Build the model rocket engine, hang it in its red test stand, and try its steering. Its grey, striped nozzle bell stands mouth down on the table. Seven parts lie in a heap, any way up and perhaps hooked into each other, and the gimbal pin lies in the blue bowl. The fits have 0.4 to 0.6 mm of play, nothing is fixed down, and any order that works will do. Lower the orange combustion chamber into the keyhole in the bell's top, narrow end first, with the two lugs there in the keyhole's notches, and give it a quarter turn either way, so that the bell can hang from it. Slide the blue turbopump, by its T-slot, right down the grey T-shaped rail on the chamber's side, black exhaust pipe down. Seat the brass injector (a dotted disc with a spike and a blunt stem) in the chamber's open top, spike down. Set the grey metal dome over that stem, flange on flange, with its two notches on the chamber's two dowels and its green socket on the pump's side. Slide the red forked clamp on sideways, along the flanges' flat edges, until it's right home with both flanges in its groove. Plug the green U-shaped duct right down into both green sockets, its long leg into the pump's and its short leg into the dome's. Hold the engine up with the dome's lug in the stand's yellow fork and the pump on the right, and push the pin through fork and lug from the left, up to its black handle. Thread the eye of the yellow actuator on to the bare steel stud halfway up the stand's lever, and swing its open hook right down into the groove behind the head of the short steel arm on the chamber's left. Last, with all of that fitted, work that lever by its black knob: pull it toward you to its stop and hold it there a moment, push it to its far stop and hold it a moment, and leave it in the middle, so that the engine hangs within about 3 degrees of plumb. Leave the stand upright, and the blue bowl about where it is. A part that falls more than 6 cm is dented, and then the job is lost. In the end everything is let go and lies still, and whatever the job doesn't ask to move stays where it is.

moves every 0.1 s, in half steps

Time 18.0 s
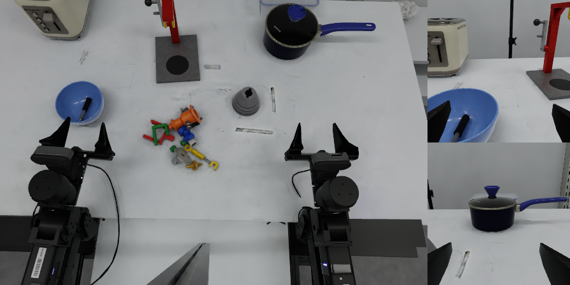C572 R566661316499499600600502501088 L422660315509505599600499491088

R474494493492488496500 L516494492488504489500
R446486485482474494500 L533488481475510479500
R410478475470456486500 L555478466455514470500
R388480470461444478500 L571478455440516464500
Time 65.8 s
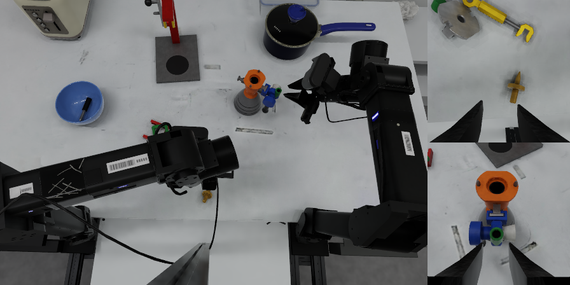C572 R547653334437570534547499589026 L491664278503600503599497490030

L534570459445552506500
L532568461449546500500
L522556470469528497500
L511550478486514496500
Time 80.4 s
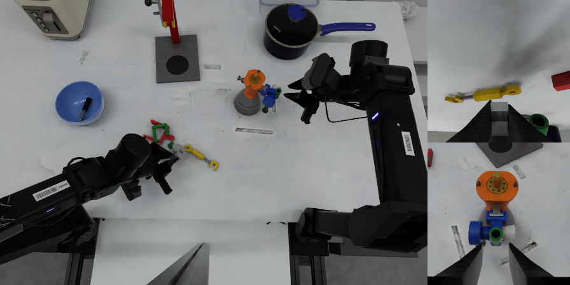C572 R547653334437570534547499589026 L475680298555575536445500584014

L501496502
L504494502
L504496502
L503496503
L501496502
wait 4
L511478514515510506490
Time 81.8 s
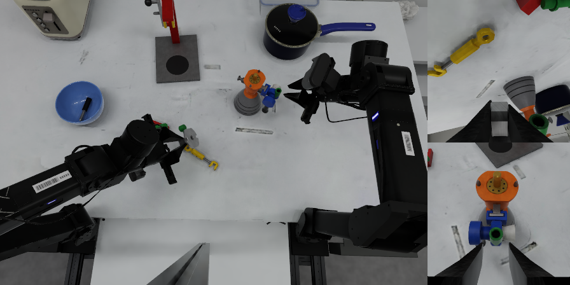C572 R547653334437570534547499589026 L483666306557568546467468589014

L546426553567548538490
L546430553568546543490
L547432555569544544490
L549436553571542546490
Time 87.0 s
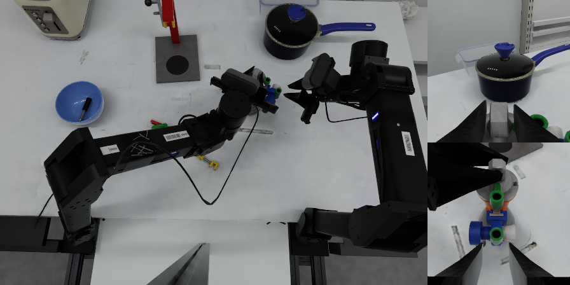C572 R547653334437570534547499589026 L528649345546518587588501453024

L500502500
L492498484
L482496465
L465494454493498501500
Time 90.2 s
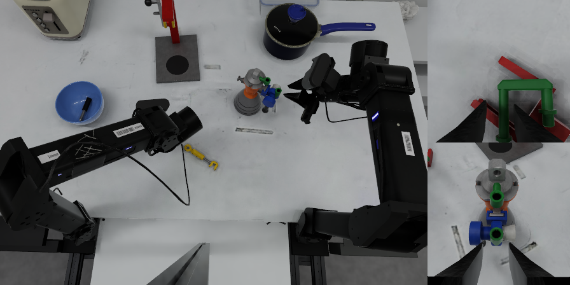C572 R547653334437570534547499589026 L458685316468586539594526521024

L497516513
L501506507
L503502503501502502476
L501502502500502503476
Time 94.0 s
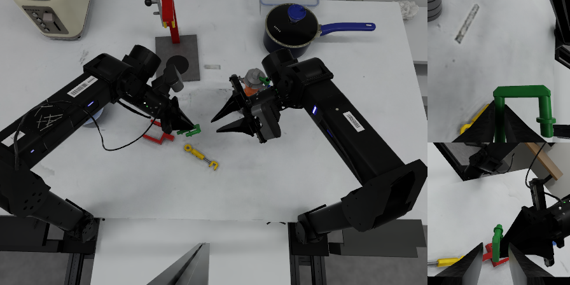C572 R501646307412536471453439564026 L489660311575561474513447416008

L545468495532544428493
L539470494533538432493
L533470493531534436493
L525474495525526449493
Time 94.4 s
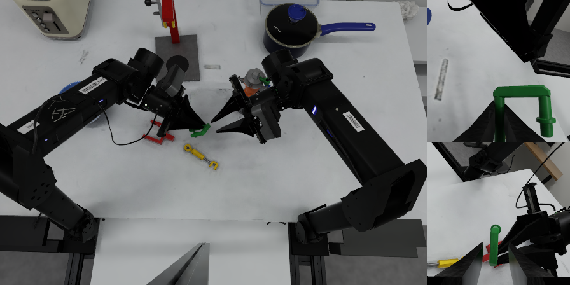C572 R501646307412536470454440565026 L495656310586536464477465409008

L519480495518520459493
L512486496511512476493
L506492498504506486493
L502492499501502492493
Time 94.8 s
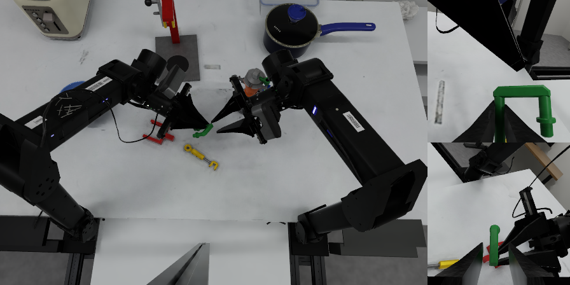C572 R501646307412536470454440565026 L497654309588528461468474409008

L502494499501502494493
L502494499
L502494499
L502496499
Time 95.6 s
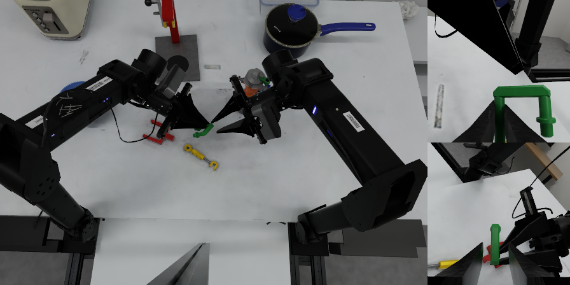C572 R501647307411536470454440566026 L497654309588526460466475409008

R479508494
R478508495501500502500
R483508498
R486508499500502500500
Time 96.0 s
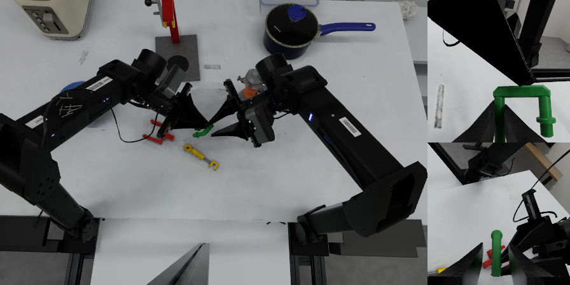C572 R497648305411535470454441566026 L497654309588526460466475409008

R485506497
R486506499
R487506500
R487508500
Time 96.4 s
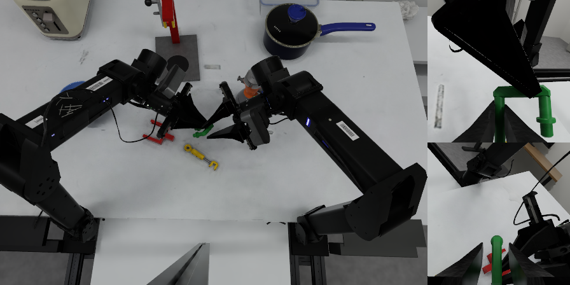C572 R495649304411534469455441567026 L497654309588526460466475409008

R491506502
R495504504
R498504504503500500474
R498504504503500500474
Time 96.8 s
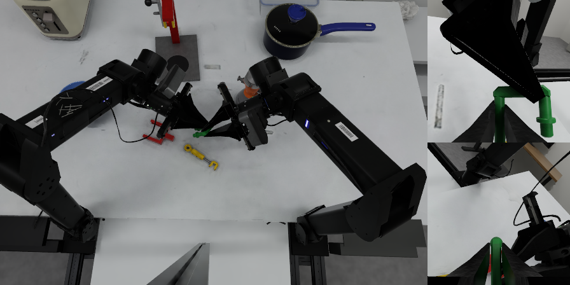C572 R494649304411534470455441567011 L497654309588526460466475409008

R498504504504500499488
R498504504504500499492
R500504503502500499492
R500504503502500499492
R500504503
R498502501
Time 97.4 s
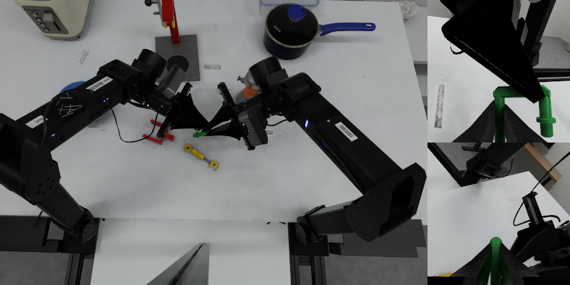C572 R494649304411534470455441567009 L497654309588526460466475409008

R498502501
hold
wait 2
L500500500499500498514
L500500500499500498512
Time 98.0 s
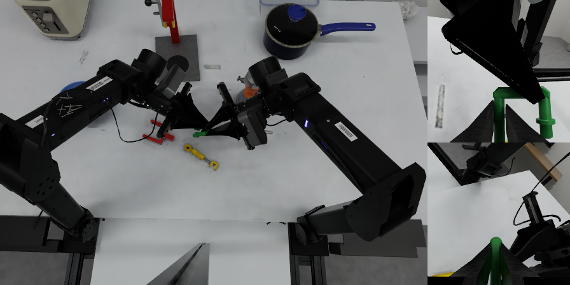C572 R494650305411535470454440566009 L497654309588526460466475409014

L502500499500500500509
R502496499 L500502500
R502496499
R500496497
R500496497
R500496497
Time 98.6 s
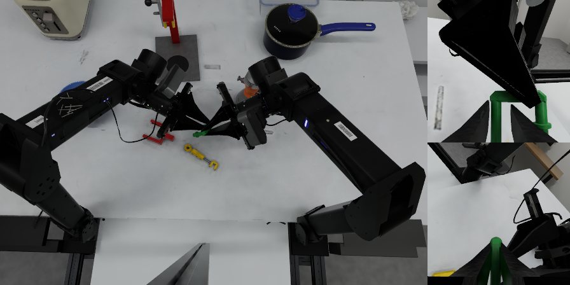C572 R494650305411535470454441566009 L497654309588525460466475409019

R524480501492514491492 L490500503
R548466505486526480492 L481496508
R575450513478546466492 L475494513
R592450521467558457492 L473496511
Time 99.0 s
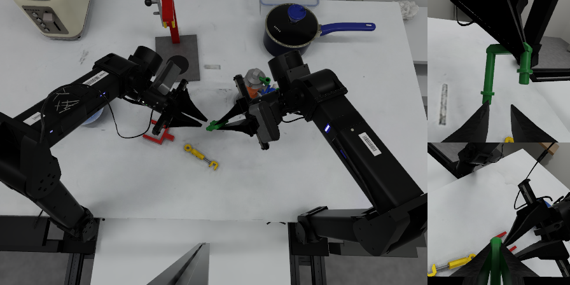C572 R504642307412545484462453580009 L494652311588526461467475409019

R595456531462566456492 L470496514500500500540
R593468538459570456492 L468490521502500499540
R587480553459572459492 L511490548511498501540
R583488564460574460492 L557490570520496502536
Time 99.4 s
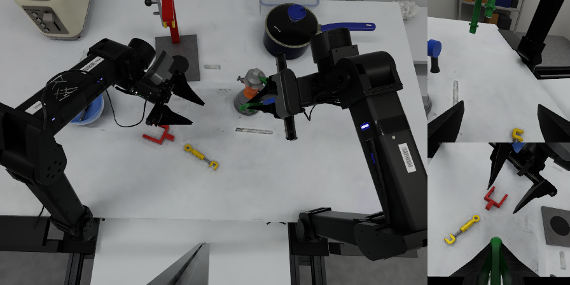C572 R521634316425565508493480598009 L493650318588528463468479408071

R577506585461574462492 L586492587526490500524
R573514596463576463492 L593494592520484496510
R559528601469570468492 L583496590516480492500
R548536597474562472492 L574494581514478489500
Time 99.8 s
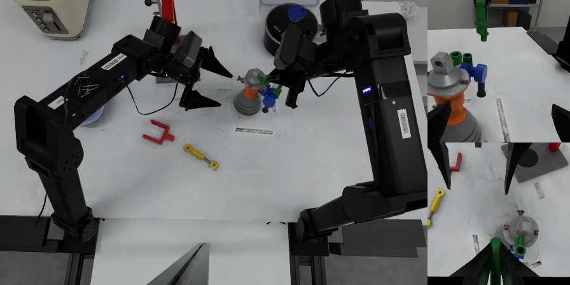C572 R532636334448583521535498594009 L510650333592529474475493403087

R531542563486540483492 L557494564510482490500
R517548527495520491492 L543492550507486489500
R506526511502506496492 L521496529503492495500
R503502510506502498492 L507498515
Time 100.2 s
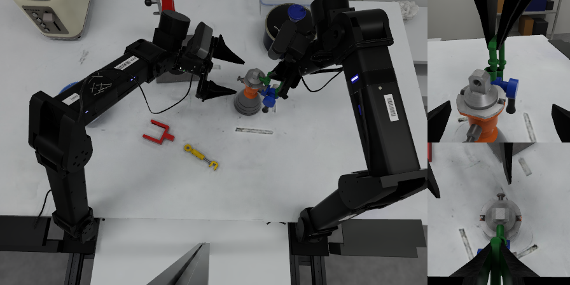C572 R535644339455587521546502589009 L516649340595526481481498402087

R504494507506502498492 L502500506
R502496506 L501502504
R502496506 L501502504
R502496506 L501502504
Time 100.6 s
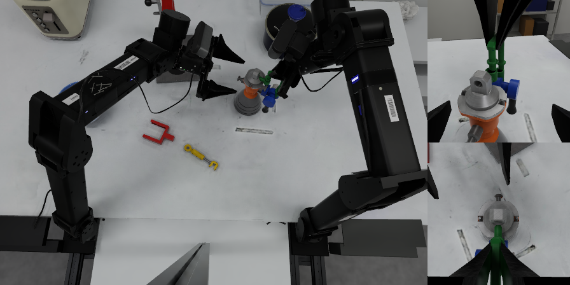C572 R535644340456587523547501588009 L516649340595526482482498402087

R503498503 L501502504
L501502504
hold
hold
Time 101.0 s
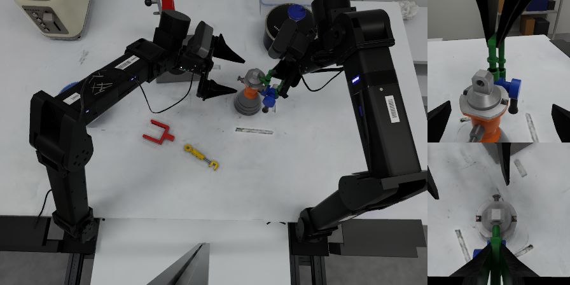C572 R535643340456587524547500588009 L517649341595526482482498402087

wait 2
R498502501
hold
R500502500
R500506500
R500508500
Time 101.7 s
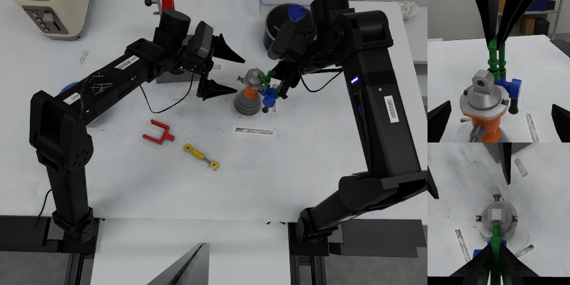C572 R535644340456587523547500588009 L517649341595526482482498402087

R501510502
R501510502
R500506500
hold
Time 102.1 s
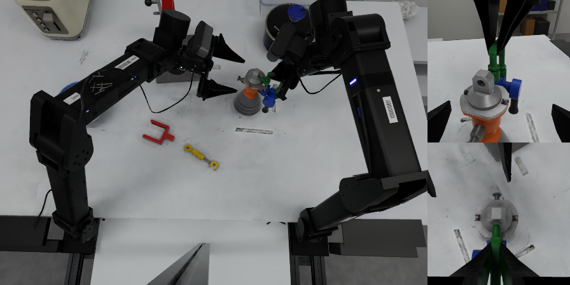C572 R535646340456587524547500588009 L517649341595526482482498402087

hold
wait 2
R500506500
R500512500501502502492
R500508500
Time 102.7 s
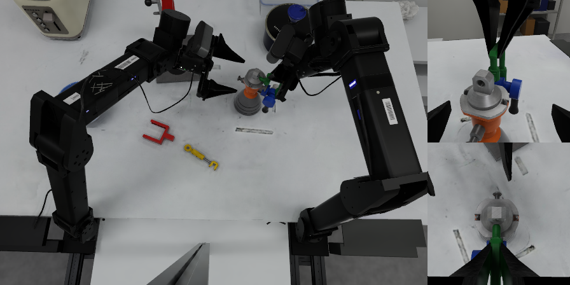C572 R535647340456586524547499588009 L517649341595526482482498402087

hold
hold
hold
R500502503500500500517 L472492500503490503500
R500502503500500500517 L444486501504480507500
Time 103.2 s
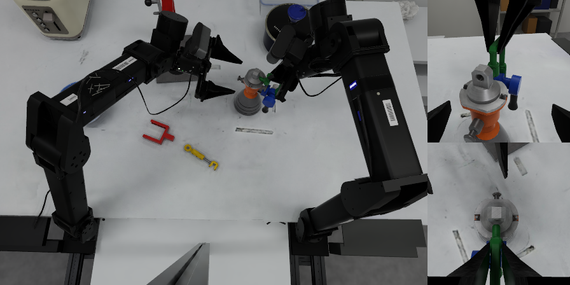C572 R535647340456586525547499588018 L514649341595528486486498401087

R500502500500500500513 L407468506507464515500
L387462507510456518500
R511482494 L373462506508450522500
R520460489 L373468506506448523500
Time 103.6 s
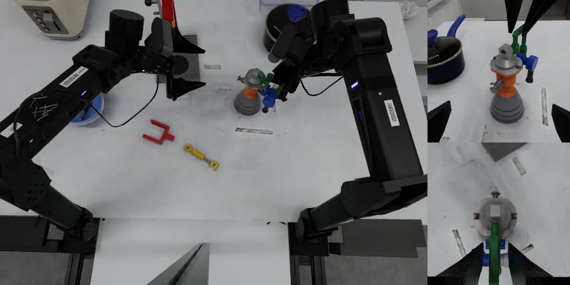C572 R537645340456586526548498588025 L492641342591539515515505401087

R499456480496496498540 L372468504505448525500
R470464470489490496540 L369468504505448525500
R428486463484488493535 L368470502503448526500
R403502460480488488516 L369470501502448524500
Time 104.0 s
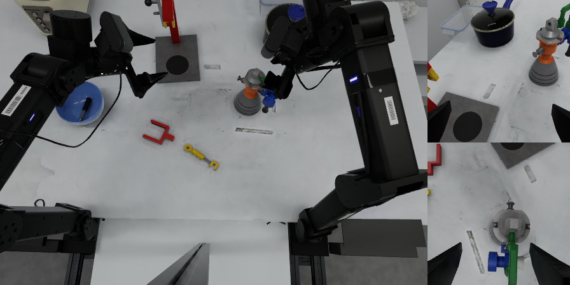C572 R528638335457588519542501591071 L467634344573550546546513412087

R389518462480488485506 L368470499500448526500
R389528462482490484500 L366464501500448526500
R393540463486494483500 L375466499502452524500
R394548465488496482500 L384470497501454523500
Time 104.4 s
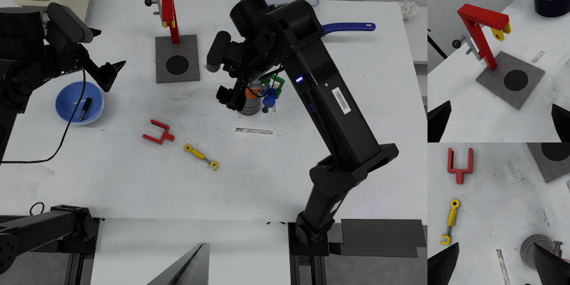C572 R505644328465593506534507594074 L442628345545559567570523432087

R396556471493498482500 L411478495498464517500
R400564473496500483500 L434482495499474514500
R403570476499502483500 L467490494499488508500
R405576479500504484500 L488494494
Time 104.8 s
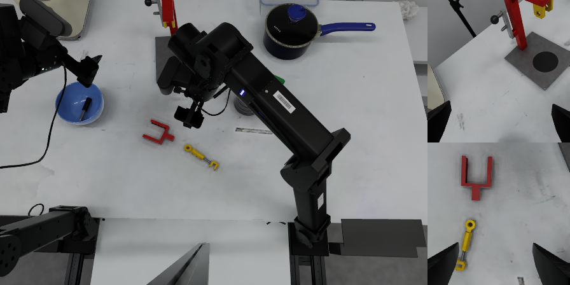C572 R486656322475597502533506594074 L431625345530563572577528443087

R408582479501504486500 L499496496
R411584482504506486500 L500496497
R422582486506506488500 L500496497
R433580487505506491500 L500496497
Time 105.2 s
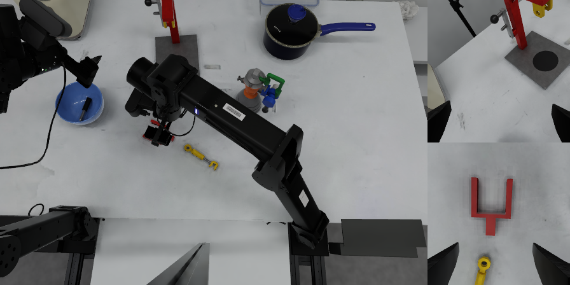C572 R469672317484599504535502594074 L431625345530563572577529443087

R458566496503504495500
R478556505
R494532508
R497514505
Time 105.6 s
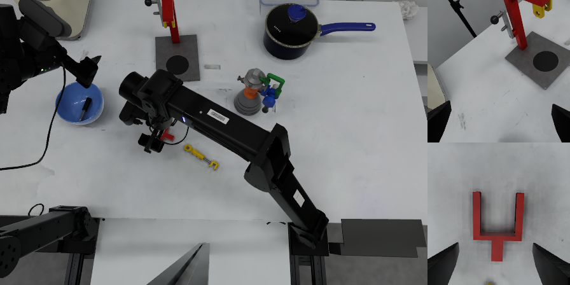C572 R465681317485599505536501593074 L431625345530563572577529443087

R500504503
R500504503
R501504504
R501504502
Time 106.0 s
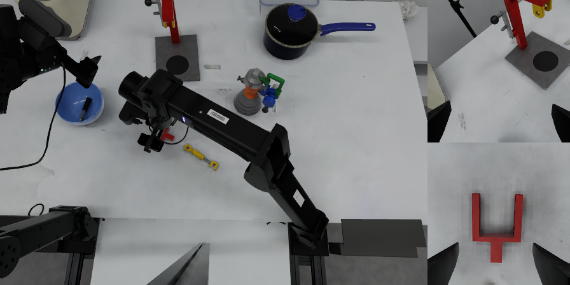C572 R465681317485599505536501593074 L431625345530563572577529443087

R501504502
R501504502
hold
hold
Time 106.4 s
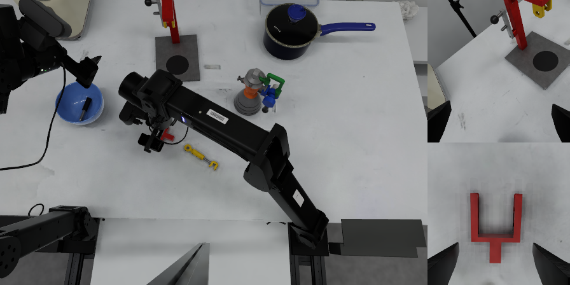C572 R465681317485599505536500593074 L431625345530563572577529443087

hold
R497518500
R496534501503502500500
R491538502
R488528504
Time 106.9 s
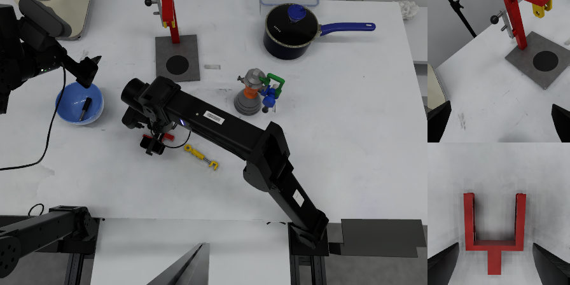C572 R465688317487599506537499593074 L431625345530563572577529443087

R488518504
R493516501
R496510501
R497504500
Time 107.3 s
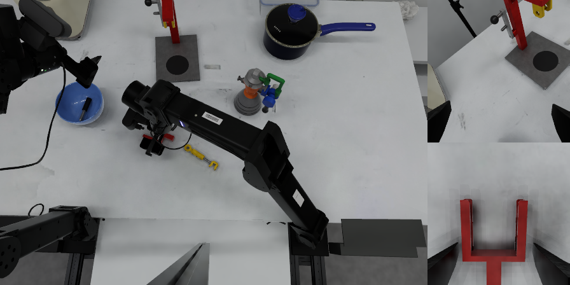C572 R464690318486599507537499593074 L431625345530563572577529443087

R497500500501500502460
R499500498501500502460
R497498500501500502460
R497498500500500500460
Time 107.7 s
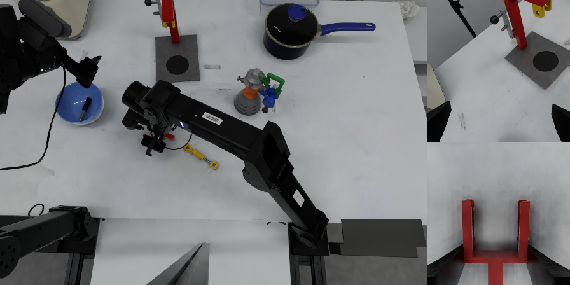C572 R464690318485599507537499593058 L431625345530563572577529443087

R499498498498500501460
R500500500500500500460
R500480497
R500458500
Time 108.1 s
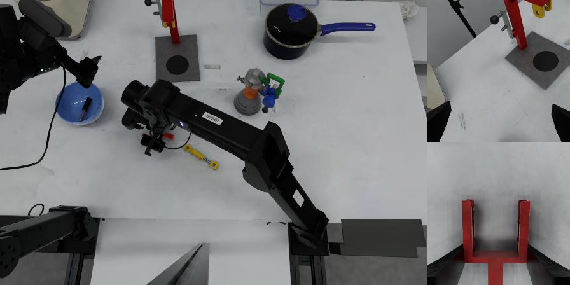C572 R464688318485599507537499593058 L431625345530563572577529443087

R502450499
R506454498
R506478495
R505496496
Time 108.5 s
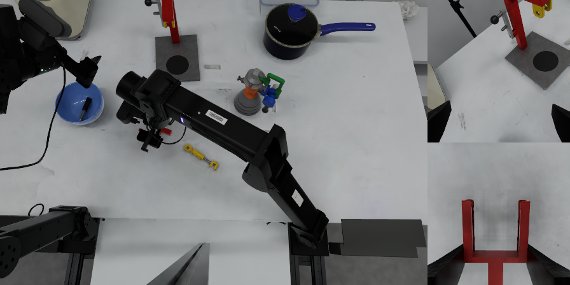C572 R464680318484598508537499593058 L431625345530563572577529443087

R503504497
hold
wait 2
R502496509494514505490
R501490517490530510490
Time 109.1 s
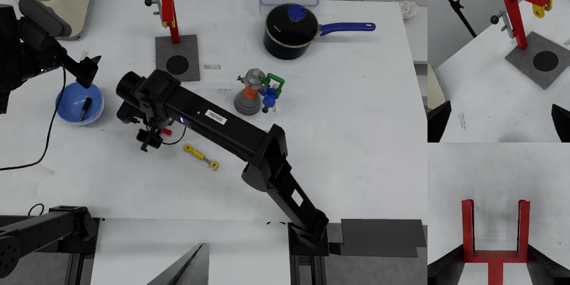C572 R464680318484598506542501591058 L431625345530563572577529443087

R500484528482552520490 L508514481504496505460
R498476535479566525490 L515526462506492511460
R496468539474572529490 L528542439513486516460
R496458542473574530490 L533556429519484520479
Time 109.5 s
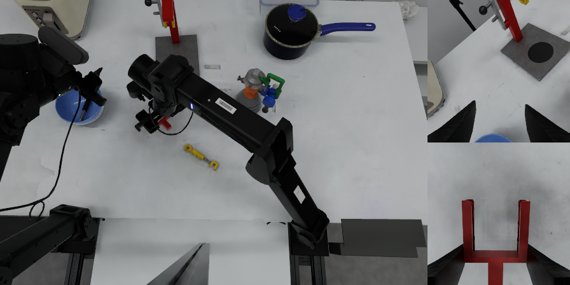C572 R464678325473596502573519566058 L436632335523561576576538446039

R499454542473576530490 L541564430528484518492
R501456543470574530490 L548564438534486513500
R502456540470568527490 L555562453539484504500
R503458539470562527490 L561560464543482496500
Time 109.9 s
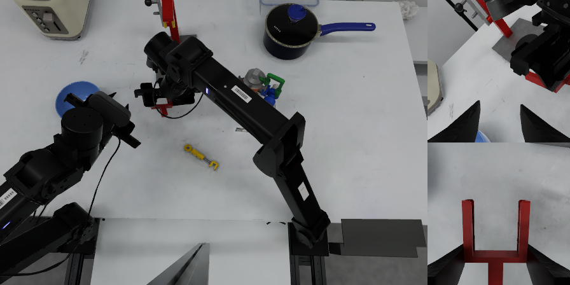C572 R465671333458591500589540522058 L448648322515547587573554458035

R501464530476548522490 L560550479543478486500
R501470523483536517490 L558540489540476480500
R500480513492520509490 L554530500535472477500
R498484504497508505490 L551526505532468476500
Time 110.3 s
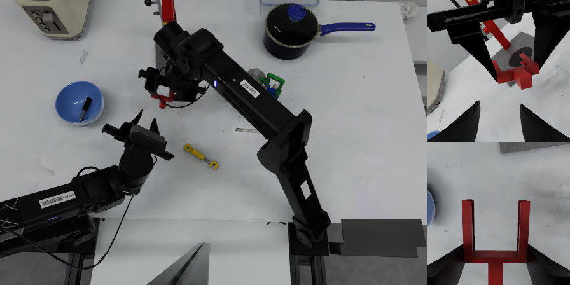C572 R466668337452588501588548498058 L461660319507527596579557478035

R497486503 L541520513528468474500
R498490501 L534518516525470477500
L517508530516480485500
L503498539510488490500
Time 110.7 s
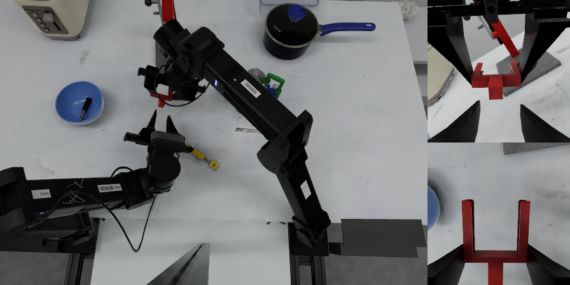C572 R465667337451587501587549498058 L467665324495515599586550497035

L497494528505494493500
L500498510
hold
hold
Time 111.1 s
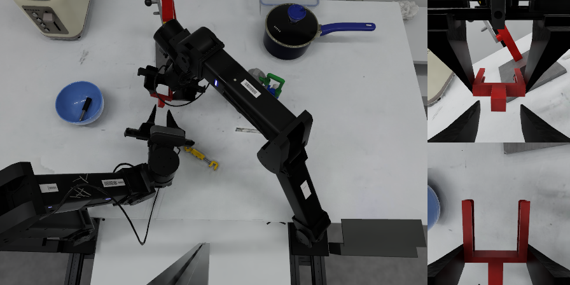C572 R465667337451587501587549498058 L467664326495514599587548498035

hold
L497500513
L496502521498500501500
L498502523
L500502518
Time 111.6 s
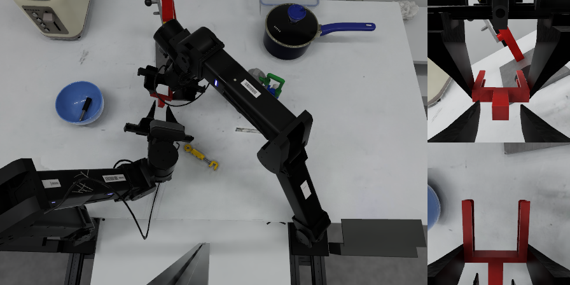C572 R465667337451587501587549498058 L466664329494514599587549498035

L500502516
L501502514
L501502514
L500502516
